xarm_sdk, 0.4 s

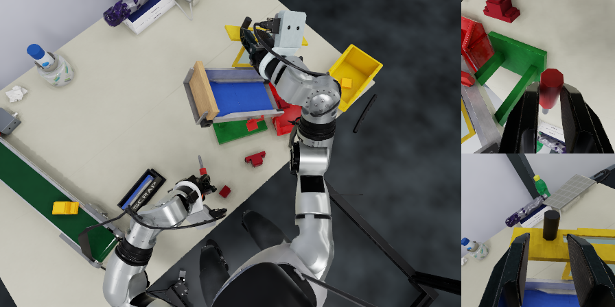R 415 -293 343, 95 -20 -23, -28 -85 -44, 31. L 271 -54 143, 23 -53 -82, 32 84 -45, 16. Camera 136 -33 823, 21 -16 -96, -60 -80 0
right.set_servo_cartesian([414.9, -292.6, 343.2, -117.6, -60.2, -77.2])
right.set_gripper_position(326)
left.set_servo_cartesian([271.3, -53.7, 143.0, -151.3, 20.9, 170.3])
left.set_gripper_position(162)

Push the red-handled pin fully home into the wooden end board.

right.set_servo_cartesian([412.3, -298.7, 352.9, -113.8, -60.3, -82.1])
right.set_gripper_position(333)
left.set_servo_cartesian([261.6, -79.3, 181.2, -134.1, 16.2, 177.4])
left.set_gripper_position(0)
